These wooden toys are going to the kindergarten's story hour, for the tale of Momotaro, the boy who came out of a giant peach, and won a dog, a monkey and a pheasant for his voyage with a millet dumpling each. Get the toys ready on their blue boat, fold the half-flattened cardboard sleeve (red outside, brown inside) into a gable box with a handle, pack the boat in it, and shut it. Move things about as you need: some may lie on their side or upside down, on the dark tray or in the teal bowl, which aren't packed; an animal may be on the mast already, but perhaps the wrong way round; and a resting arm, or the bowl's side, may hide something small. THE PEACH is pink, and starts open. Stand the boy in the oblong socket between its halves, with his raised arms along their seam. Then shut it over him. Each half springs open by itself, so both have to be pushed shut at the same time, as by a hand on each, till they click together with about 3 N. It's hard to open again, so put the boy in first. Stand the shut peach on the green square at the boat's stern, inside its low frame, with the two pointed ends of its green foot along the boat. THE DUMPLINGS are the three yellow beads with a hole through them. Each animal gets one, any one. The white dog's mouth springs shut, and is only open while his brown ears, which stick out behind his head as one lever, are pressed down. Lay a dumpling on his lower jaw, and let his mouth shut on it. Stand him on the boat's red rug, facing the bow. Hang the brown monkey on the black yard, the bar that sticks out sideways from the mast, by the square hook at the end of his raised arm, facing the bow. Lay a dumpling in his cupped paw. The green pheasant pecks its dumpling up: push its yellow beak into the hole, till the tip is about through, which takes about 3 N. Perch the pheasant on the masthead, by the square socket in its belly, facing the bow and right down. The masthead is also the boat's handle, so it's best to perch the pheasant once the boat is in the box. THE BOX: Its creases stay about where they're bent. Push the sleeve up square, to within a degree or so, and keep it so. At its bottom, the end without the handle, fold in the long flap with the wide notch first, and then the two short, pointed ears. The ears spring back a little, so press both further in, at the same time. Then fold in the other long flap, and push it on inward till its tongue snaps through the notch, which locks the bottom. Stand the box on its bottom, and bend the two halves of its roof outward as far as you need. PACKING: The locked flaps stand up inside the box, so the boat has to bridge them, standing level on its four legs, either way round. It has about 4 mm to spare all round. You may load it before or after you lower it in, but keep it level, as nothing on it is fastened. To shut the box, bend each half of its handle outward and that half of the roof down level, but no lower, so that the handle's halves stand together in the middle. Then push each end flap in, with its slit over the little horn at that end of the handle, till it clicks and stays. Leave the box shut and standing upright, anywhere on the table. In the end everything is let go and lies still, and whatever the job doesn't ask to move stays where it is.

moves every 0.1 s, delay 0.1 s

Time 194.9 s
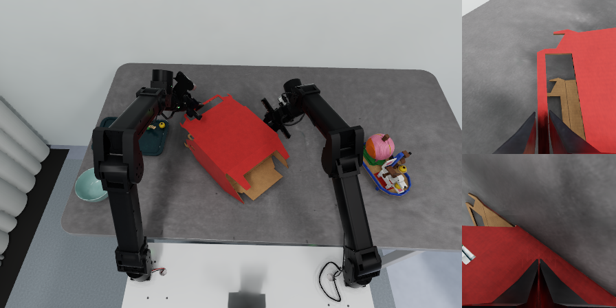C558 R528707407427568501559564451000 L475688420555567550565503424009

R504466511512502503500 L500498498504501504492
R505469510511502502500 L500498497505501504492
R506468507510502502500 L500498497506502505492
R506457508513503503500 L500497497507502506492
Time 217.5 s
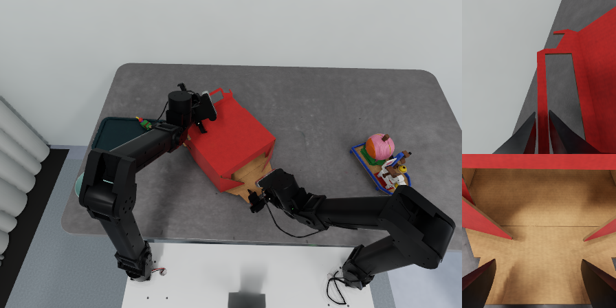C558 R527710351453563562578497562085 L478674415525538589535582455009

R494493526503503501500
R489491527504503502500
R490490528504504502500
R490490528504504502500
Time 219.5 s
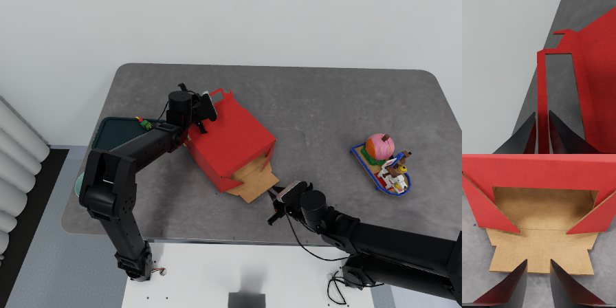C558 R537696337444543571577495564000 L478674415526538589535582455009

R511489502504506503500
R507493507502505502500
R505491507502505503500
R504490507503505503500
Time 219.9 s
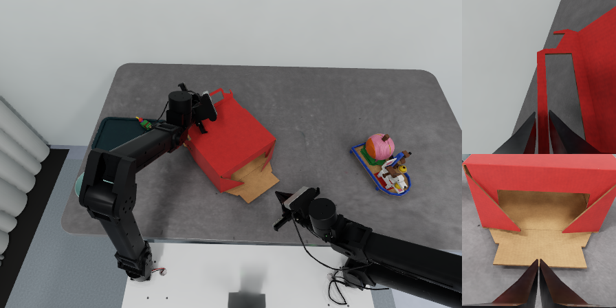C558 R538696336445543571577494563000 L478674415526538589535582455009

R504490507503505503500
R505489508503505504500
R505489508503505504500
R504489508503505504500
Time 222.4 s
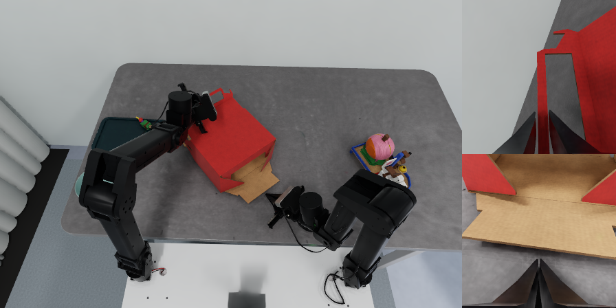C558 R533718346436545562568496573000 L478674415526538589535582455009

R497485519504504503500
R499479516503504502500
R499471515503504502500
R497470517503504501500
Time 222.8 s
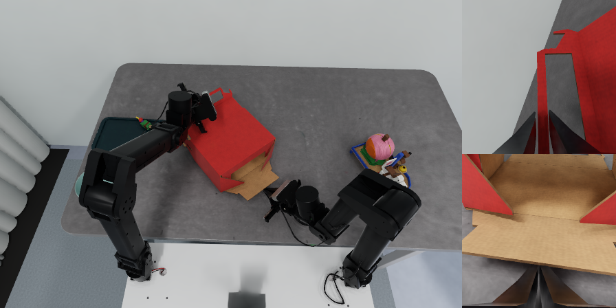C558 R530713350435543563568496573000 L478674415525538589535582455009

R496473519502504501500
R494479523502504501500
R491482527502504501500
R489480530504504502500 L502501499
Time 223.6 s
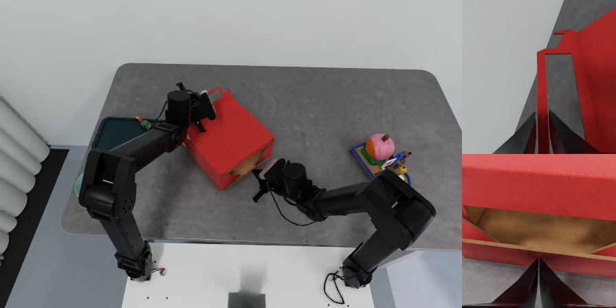C558 R521705362436545561568496574000 L477673416524537590535583456009

R495480523505504503500 L507506496497503500492
R496480522505504503500 L508506495497503500492
R497480522505505503500 L509507495497504500492
R497483522505505503500 L508507495497504500492
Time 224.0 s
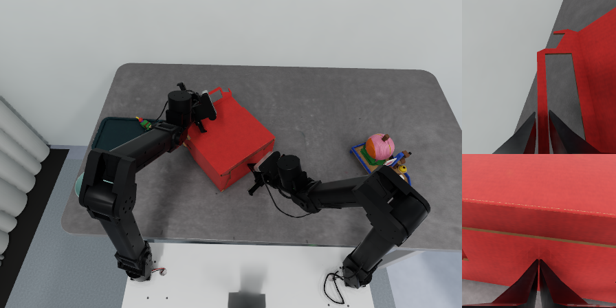C558 R518704366436547561567497574000 L477673416524537590535583457009

R496483523506505504500 L510509494496505499492
R499483519506504504500 L511509493496505499492
R502483516506504504500 L512509493496505499492
R509484504506505503500 L509508495497504499492
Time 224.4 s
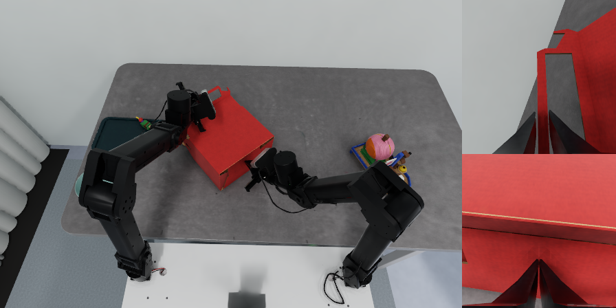C558 R517704368435546560567497574000 L476673416523537590535583457009

R514485495506506503500 L506506496497503499492
R519486490505507503500 L501504498498501500492
R520488489504508503500 L493500502500498501492
R523486485504509503500 L492500502
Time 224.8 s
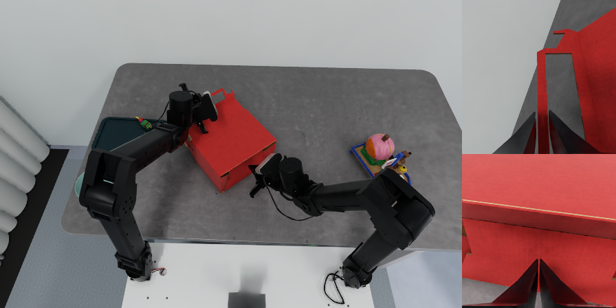C558 R521704361436545562568496573000 L479674415527538588535582454009

R525483482504509504500 L493500502
R520484490504509504500 L494500502
R520485489503509503500 L494500502
R524483484503510502500 L494500502
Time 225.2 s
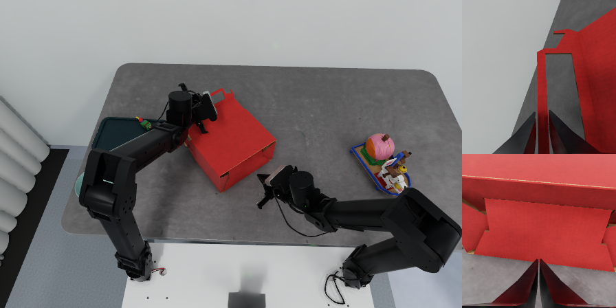C558 R527701352439544566572495570000 L479674415527538588535582454009

R524482483503510502500 L494500502
R518487493502509502500 L495500502
R517489495502509502500 L496500501
R516488494503509503500 L497501501
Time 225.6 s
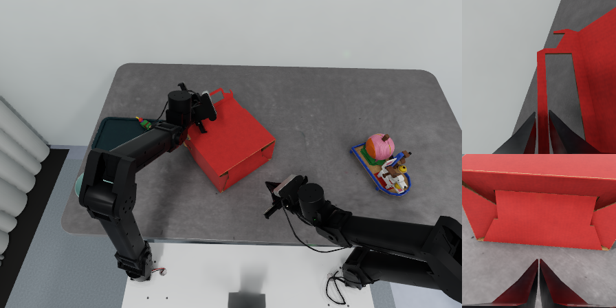C558 R533698344442543569575495566000 L478674415526538589535582454009

R516488495503508503500 L498500500
R514489498502508502500
R512489500502507502500
R511490501502507503500
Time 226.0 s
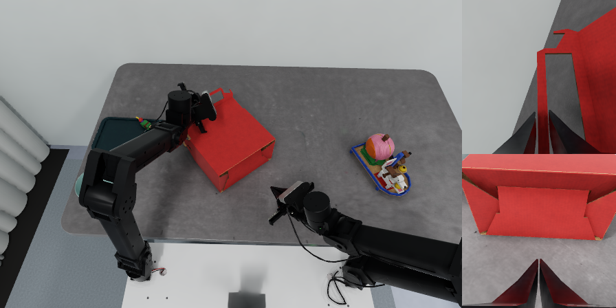C558 R536696340444543571577495564000 L478674415526538589535582454009

R511490501503507503500
R510489501503507503500
R510489502503507503500
R510490503502506503500
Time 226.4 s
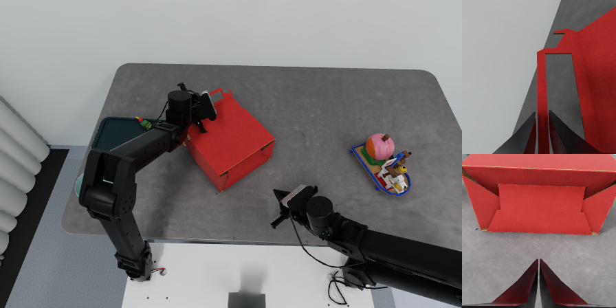C558 R537696337445542572578494562000 L478674415525538589535582455009

R508491505502506503500
R506491506502505503500
R505490507503505503500
R505490507503505503500
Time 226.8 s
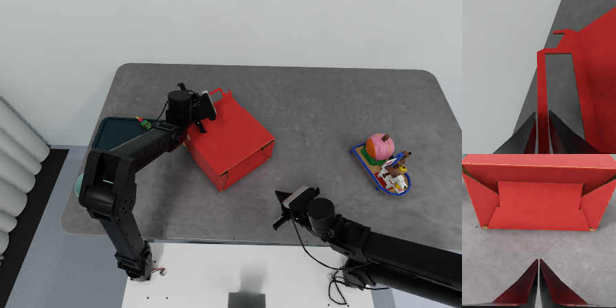C558 R538696337446543572578495562000 L477674415525538589535582455009

R505490507503505503500
R505490507503505503500
R505490508503505503500
R505490508503505503500
R504490507503505503500
R504489507503505503500
R505489508503505503500
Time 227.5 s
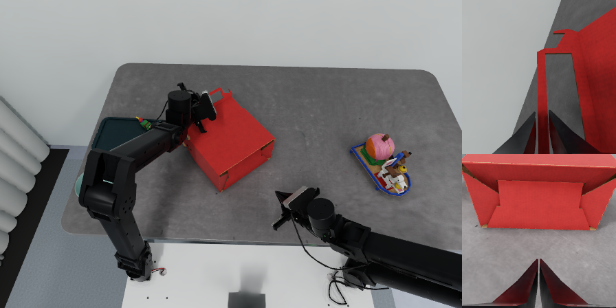C558 R538696336446543572578494562000 L477674415525538589535582455009

R505489508503505504500
R504489508503505504500
R504489508503505504500
R504489508503505504500
R504488508504505504500
R504488508504505504500
R508475502503505504500
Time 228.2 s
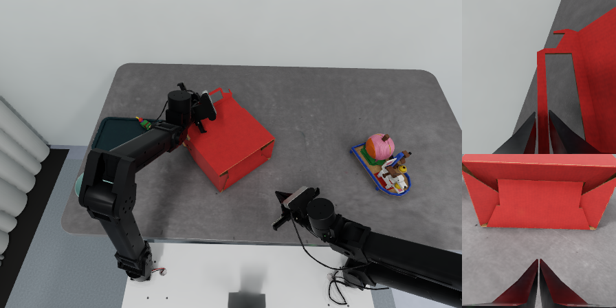C558 R538696336446544572578494562000 L477674415525538589535582455009

R512462497503505504500
R516459494502506503500
R518463494501506500500 L505494495501500500492
R519463494501506499500 L509488490502501501492
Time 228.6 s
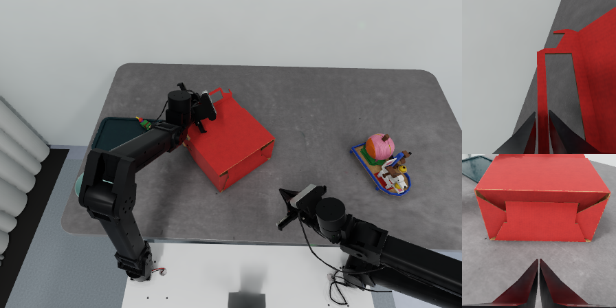C558 R541683332445541573578495562000 L477674415524539589535582455009

R518463495501505500500 L512484489503501502492
R519463501499505497500 L513483488503501502492
R521462507498505494500 L512484488503501502492
R519464508498504494500 L510485488503501502492
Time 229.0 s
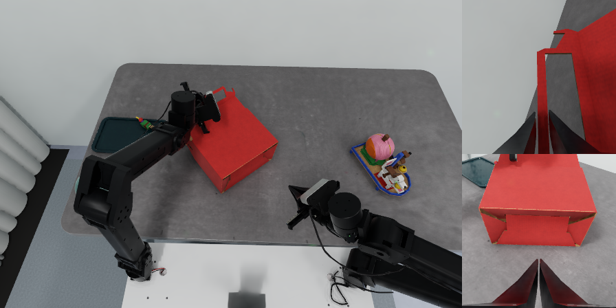C558 R545669331448546572579492561000 L481667410524535590532585458009

R519467514496503490500 L512483487503501502492
R520467520493502487500 L513480484503501503492
R519466523491500489500 L514479483504501503492
R518468521490499491500 L514479484504501503492
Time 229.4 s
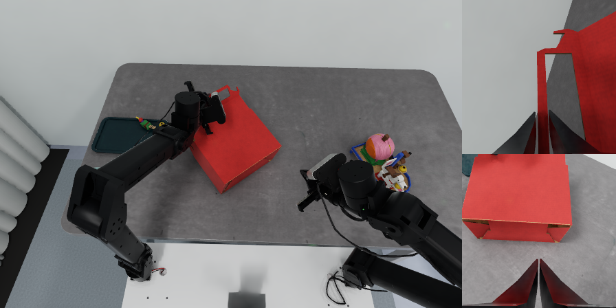C558 R551657337457562566577488562000 L486660404524532592529588462009

R515476516493499494500 L510485489503500502492
R515476516493499496500 L509488489502500502492
R517471518491500498500 L511487487502500502492
R516470519491500499500 L512486486503501501492
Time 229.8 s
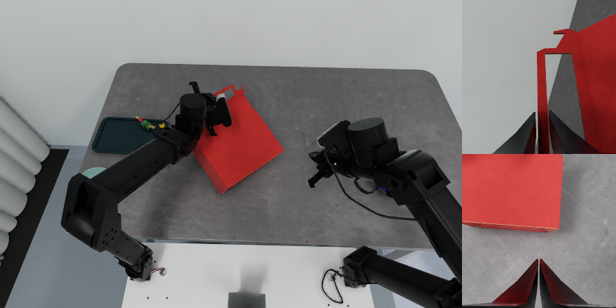C558 R556647344459573554575494566000 L489655400522530593526590465009

R511483509496500499500 L515485483503501501492
R507493502 L517485480503500502492
R506495501502502500500 L518486478503500502492
R506493503504503500500 L519486477503500502492
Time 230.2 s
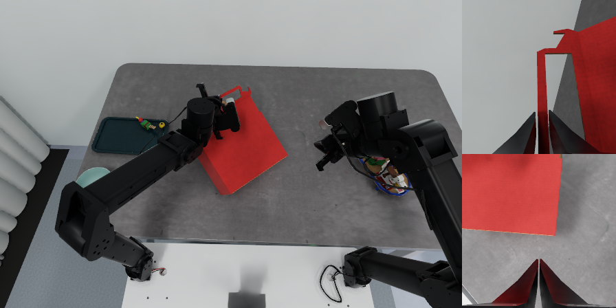C558 R557644345458577547573499568000 L495650392522526594523592469009

R506494504504503500500 L519487477502500502492
R506494504504503500500 L519488477502500502492
R505493504504503500500 L519489477502501502492
R505493504504503500500 L520491476503501502492
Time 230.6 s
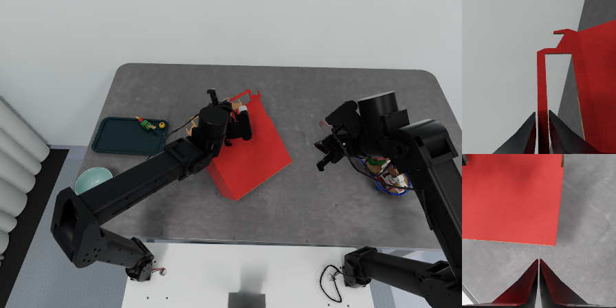C558 R557644345458577547573499568000 L502645383521523595521594472009

R505493504504503500500 L520494475503501502492
R506494504504503500500 L520496475503500502492
R506494505504503500500 L520498475503500502492
R505494504504503500500 L520500475502500502492
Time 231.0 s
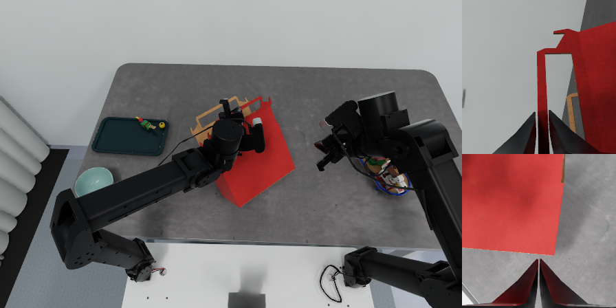C558 R557644345458577547573498568000 L509643373521520596518596476009

R505493504504503500500 L521501476502500502492
R505493504504504500500 L520501476503500502492
R505493505504504500500 L519501476503500503492
R506494505504504500500 L518501477503499502492
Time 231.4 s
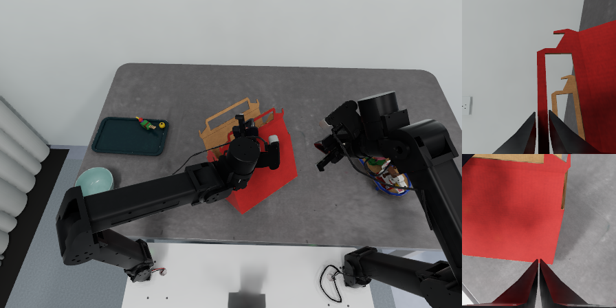C558 R557644345458577547573498568000 L517643363522517596514597480009

R507494505504504500500 L517504478503499502492
R506494505504504500500 L516505480504499502492
R506493505504504500500 L515506481504499502492
R506493505504504500500 L515507481504499502492
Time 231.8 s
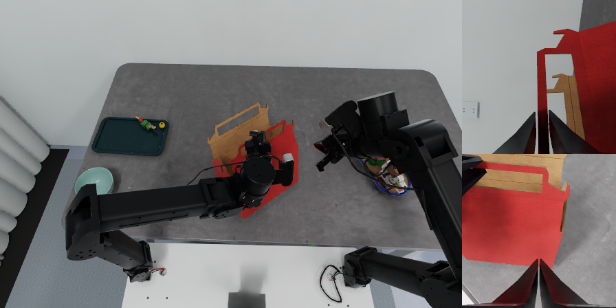C558 R557644345458578547573499568000 L524646355521513597511598484009

R506493505504503500500 L514506482504499502492
R506494505504503500500 L513506483503499502492
R506494504504504500500 L510505487503499501492
R505494504504503500500 L508504489
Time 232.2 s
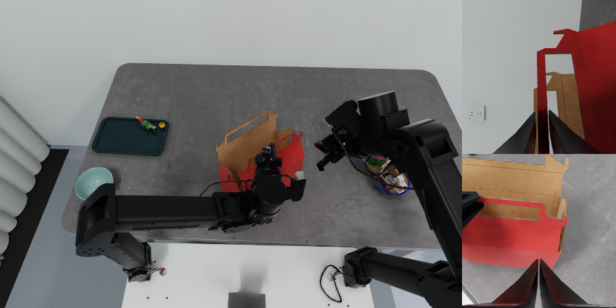C558 R557644345458578547573499568000 L529649348521510597507599488009

R506493505504503500500 L507503491502499501492
R506493505504504500500 L506502491
R505493504504503500500 L505501493502499500492
R505494504504503500500 L502500496
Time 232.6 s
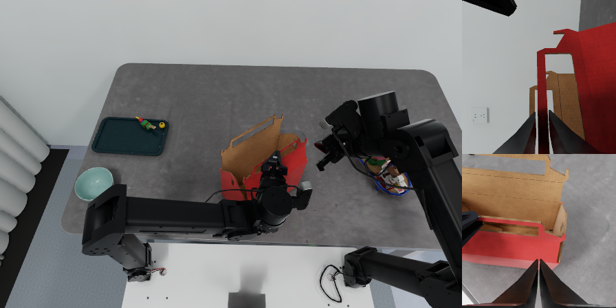C558 R557644345458577547573499568000 L531650344521509597506599490009

R506494504504504500500 L502500496
R506494504504504500500 L504500495501500500492
R506493505504503500500 L505501494
R505493505504503500500 L505501494
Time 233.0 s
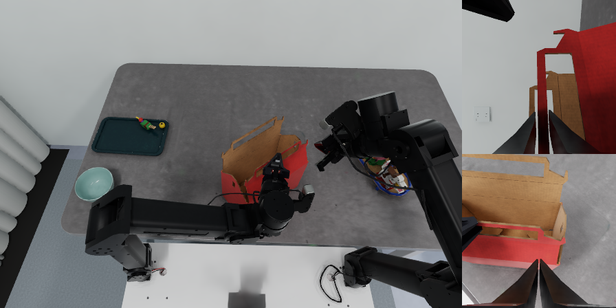C558 R557644345458578547573499568000 L532651343520507598505599492009

R505493504504503500500 L504501496
R505494504504504500500 L503501498
R506494504504504500500 L503500499
R506493505504504500500 L504500498
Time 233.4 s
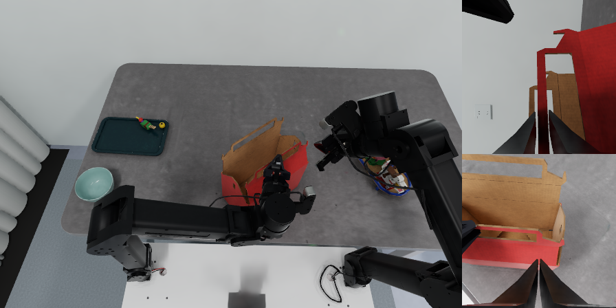C558 R557644345458578547573499568000 L532651343519507598506599492009

R506493505505504500500 L504501498
R506493505504504500500 L503500499
R506493505504504500500 L503500499
R506493505504504500500 L504501498
R506494505504504500500 L504501498
R506494505504504500500 L503500499
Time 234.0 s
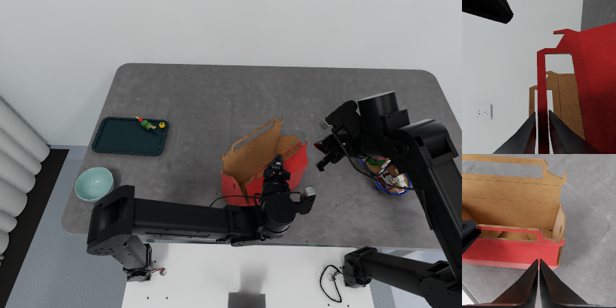C558 R557644345458578547573499568000 L532651343519507598506600492009

R506494505504504500500 L503500499
R506493505504504500500 L504501498
R506493505504504500500 L504501498
R505494505504503500500 L503500499
R505495504504503500500 L503500499
R504495504504502500500 L504501498
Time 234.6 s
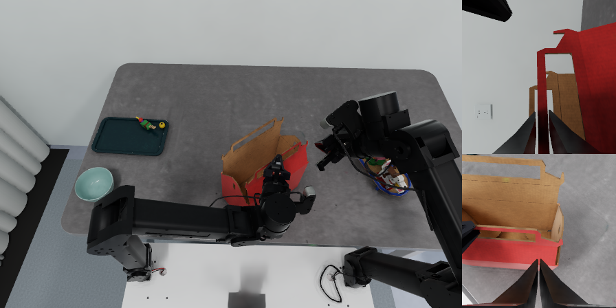C558 R558644345458577548574498568000 L532651343519507598506600492009

R504495504503502500500 L504501498
R504495505503503500500 L503500499
R504495504503503500500 L504500499
R504496504503502500500 L504501498
R504496504503502499500 L504501498
R503495504503502500500 L504500498
R503495504503502500500 L503500499
R504496504503502500500 L503501499
R504496504503502500500 L504501498
R503495504503502500500 L504500498
R503495503503502500500 L503500499
R503495503503502500500 L503500499
R503495504503502500500 L504501498
R503496504503502500500 L504501498
R503496503503502500500 L503501499
R503495503503502500500 L503500499
R503495504503502500500 L504500498
R504495504503502500500 L504501498
R504495503503502500500 L504501498
R503495503503502500500 L503500499
R503495503503502500500 L503500499
R503495503503502500500 L504501498
R503495503503502500500 L504501498
R503495503503502500500 L503500499
R503496503503502500500 L503500499
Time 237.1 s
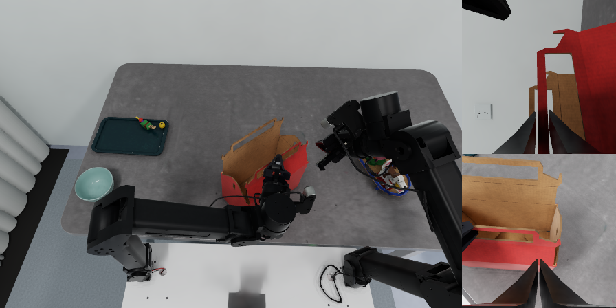C558 R558643345458576549574497567000 L532651343519507598506600492009

R502498503 L504501498
R501499502 L504501498
L504500498
L503500499
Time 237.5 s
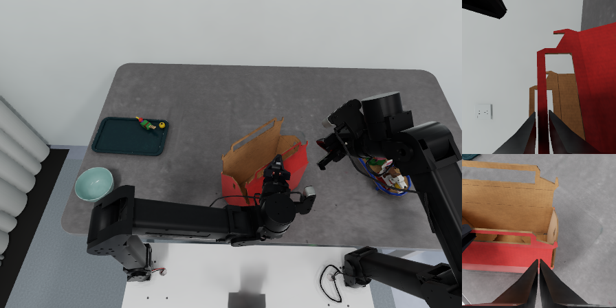C558 R558643346459575551575496566000 L532651343519507598506600492009

L503500499
L504501498
L504501498
L503500499
L503500499
R487503506495499496500 L504501498
R474507511491499493500 L504501498
R477509508491499493500 L504500498
R480511508491500493500 L503500499
R476510512491500493500 L503501499
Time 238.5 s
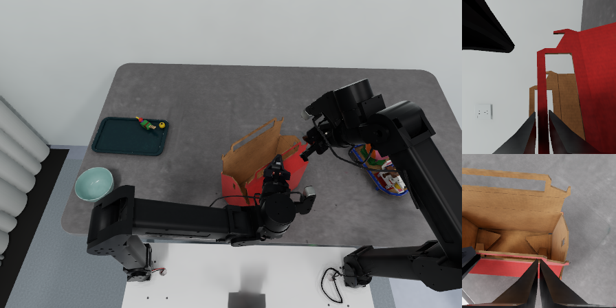C558 R549643351464583543573496568000 L532651343519507598506600492009

R482511509493500494500 L504501498
R489514507496501496500 L504500498
R491514509498501498500 L503500499
R488518515 L503501499
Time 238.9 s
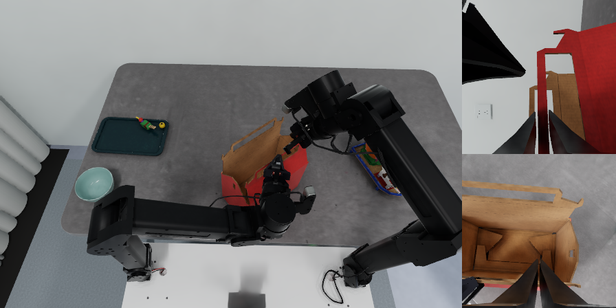C558 R543648355468587538573497568000 L532651343519507598506600492009

R487520517 L504501498
R488519517501501500500 L504500498
R488519517 L503500499
R488518518 L503501499
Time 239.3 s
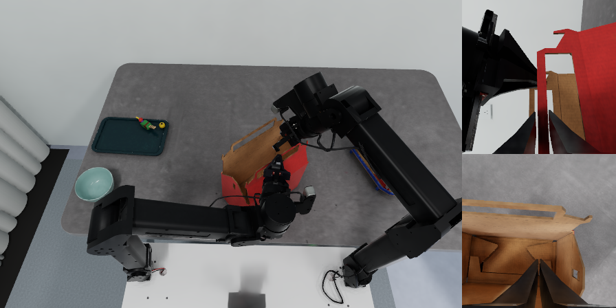C558 R539656362469587538574497567000 L532651343519507598506600492009

R488518518 L504501498
R488514518501500500500 L504500498
R487510518 L504500498
R487506518 L503501499
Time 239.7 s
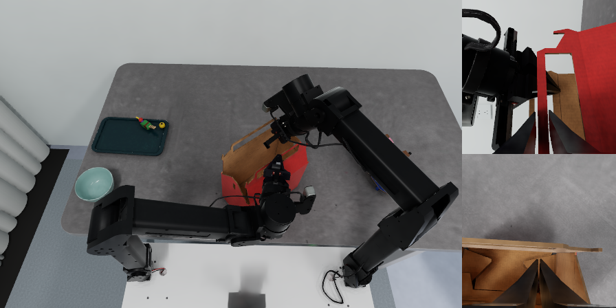C558 R534661369469587539574497567000 L532651343519507598506600492009

R487504518 L503501499
R487506517 L504500498
R488509516 L504500498
R489513514 L504501498
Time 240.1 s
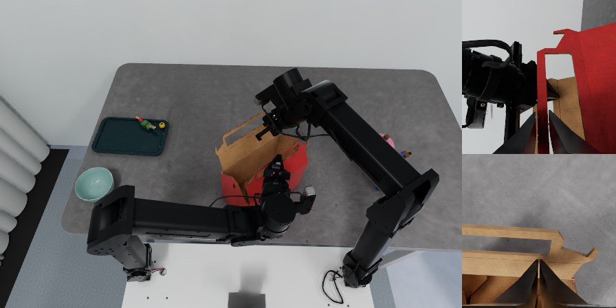C558 R530663375469587539574497567000 L532651343519507598506600492009

R490516513 L504501499
R491519511 L504501499500501500514
R492521509 L504501498500501500513
R495514505 L504500498500501500510
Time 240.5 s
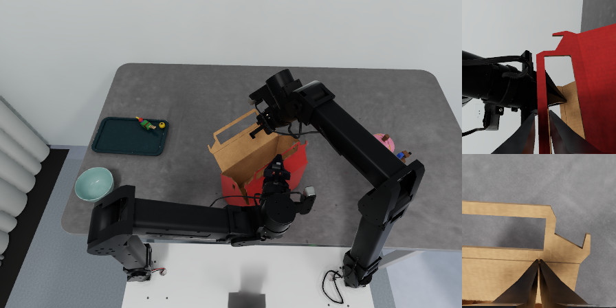C558 R527669380469587539574497567000 L532651343519507598505600492019

R498507502 L502498499
R505491494 L501498492
R511478488499501500500 L499498485
R511478488 L498498485
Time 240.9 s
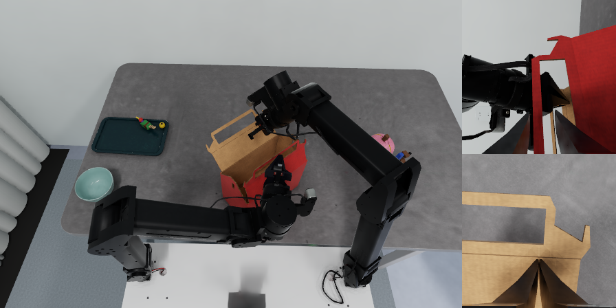C558 R528667379469587539574497567000 L533651340520507598504600492020

R512480482 L497498487
R513482476497499498500 L496498486
R513481474497499498500 L497498486
R513482472 L493499488500504499500
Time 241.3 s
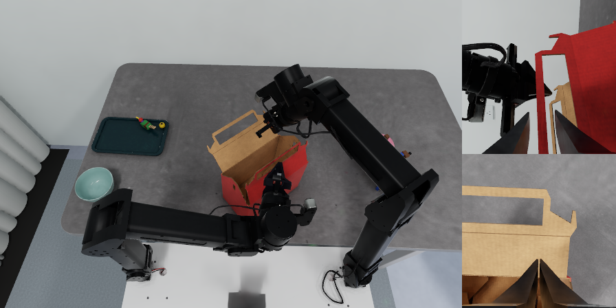C558 R532657372469586540575497566000 L532650334520507598504600492020

R514485468497499498500 L489500489500508499500
R516484467497500497500 L489498488500511498500
R511491478497500497500 L496498492500509497500
R512494478498500498500 L494498490500511498500
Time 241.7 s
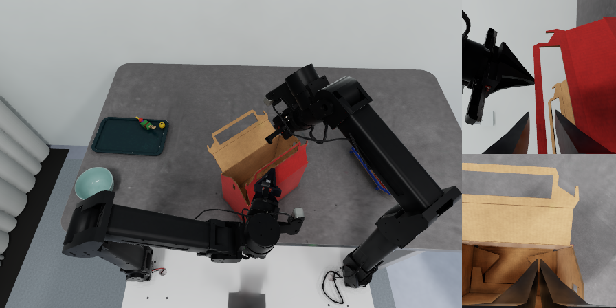C558 R537650362469587538574497567000 L527651331530507595503600492020

R516496472498500498500 L488499486500515499500
R518497471 L484497483500518498500
R518502476 L485498482500519499500
R515506481 L492484488500512499520
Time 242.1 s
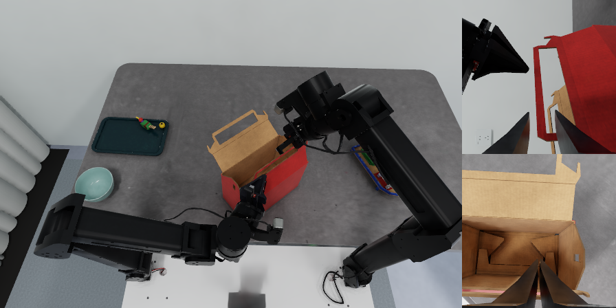C558 R542649353470588537574497567000 L520651326548507587503600491020

R512504483 L498470495499505499520
R511503484 L500461499499501499511
R508502490 L500474499
R509502488 L488485506495496497510
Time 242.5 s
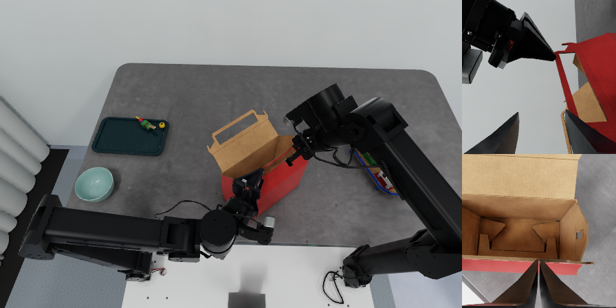C558 R546650347470588537574497567000 L519639325551506586503600491038

R513504483 L476488514490492494510
R512503484 L476488515491492493506
R513504482 L474494515490491491500
R515506479 L471500517488489490500
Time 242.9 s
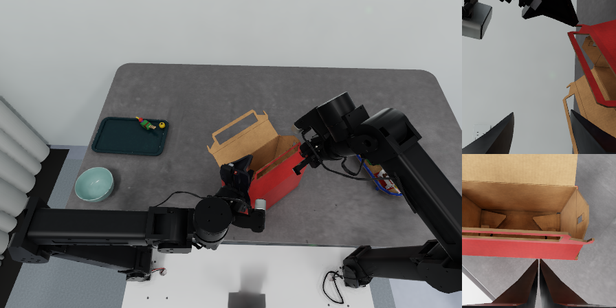C558 R550651342470588537574497567000 L511636331543513589509598481047

R511504484 L479499512491492492500
R511508484 L478499511491491491500
R513514482498500499500 L473499515489489489500
R506513491 L468498518488486487500
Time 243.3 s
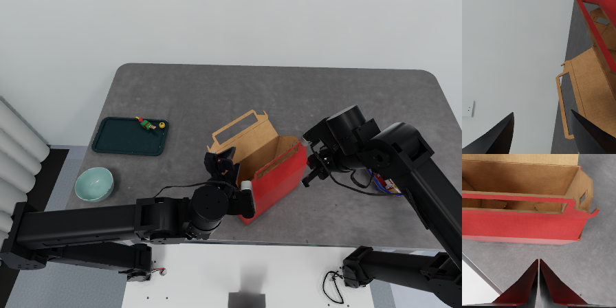C558 R555654335471588537575497567000 L501636337532521592521593471048

R497510504500500500500 L469499517487486487500
R487506518502500501500 L470501516488487487500
R480500526 L470501515488486486500
R477498530502499502500 L471500515489486486500
